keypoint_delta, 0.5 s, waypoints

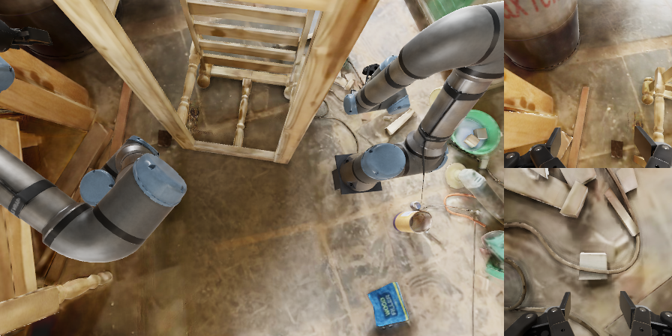R 490 1143 540, 0 100 1, 99 1 -14, 63. L -595 624 474, -3 88 48, 99 -2 10, 88. Camera 1229, -1 98 20, 100 1 0

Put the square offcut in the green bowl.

R500565500495501501504501500
